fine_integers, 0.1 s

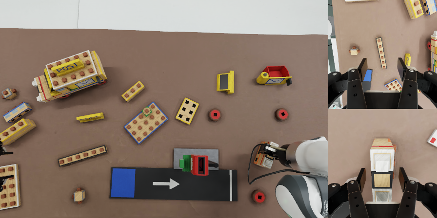R 404 -410 70, -1 1 -100, -41 -91 0, 58. L 389 409 293, -1 0 -100, 99 12 -1, 57. Camera 450 10 878, 15 -2 -99, 0 -100 2
40429,-41003,6973,-30698,6513,249,5752,38911,40913,29260,-20776,-23499,134,5707

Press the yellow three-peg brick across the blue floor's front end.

40401,-40966,7138,-30676,6555,302,5803,38903,40910,29256,-20774,-23502,128,5726
